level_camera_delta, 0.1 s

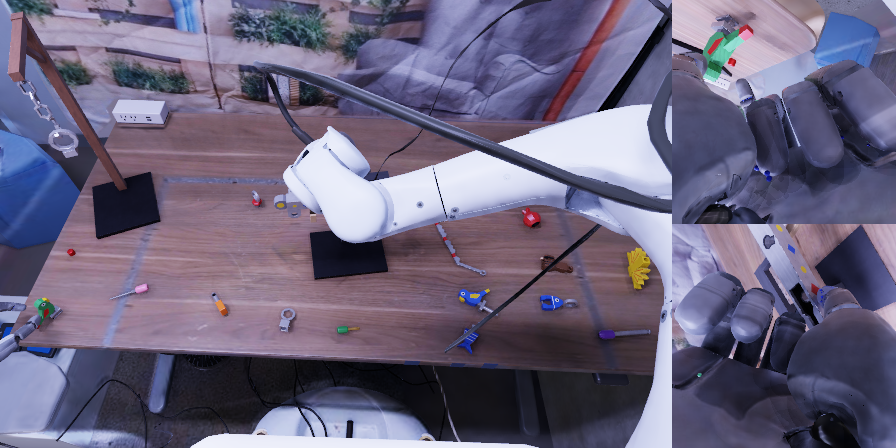R 21 614 498, 50 86 7, 12 1 -99, 18, tips -46 -151 237, -45 -177 237, -19 -135 143, 4 -133 146, 21 -137 140. L -624 823 360, 36 70 61, -86 1 50, 34, tips -82 145 217, -81 187 217, -35 141 113, -14 141 109, 7 145 107. Camera 881, 0 81 58, 100 0 0

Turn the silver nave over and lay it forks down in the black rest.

R502504500498499499482t500500500i500500500 L500500500500500500503t500500500i500500500
